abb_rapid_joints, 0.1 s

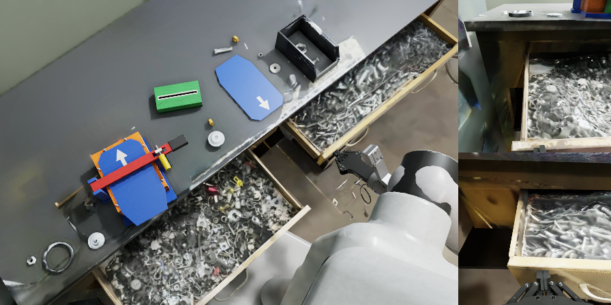R joints -56 6 22 -72 31 -40 18, 76 -457 -114, 85 -31 -43, -34 -94 0, 0. L joints 37 8 -15 -79 -4 -25 -33, 261 284 -119, 85 -30 -43, -33 -94 0, 0. Camera 193 22 965, 16 -28 -95, -87 -49 0
T_ROB_R: MoveAbsJ [-55.8,5.8,22.1,-72.3,30.6,-40.1,18.3], vmax, fine, tool0;
T_ROB_R: g_MoveTo 0.0;
T_ROB_L: MoveAbsJ [37.5,8.0,-15.3,-78.8,-3.7,-24.6,-33.5], vmax, fine, tool0;
T_ROB_L: g_MoveTo 0.0;

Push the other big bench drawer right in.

T_ROB_R: MoveAbsJ [-54.8,6.4,22.2,-72.9,30.1,-38.6,17.5], vmax, fine, tool0;
T_ROB_L: MoveAbsJ [33.6,8.6,-12.4,-79.0,-2.8,-21.2,-31.0], vmax, fine, tool0;
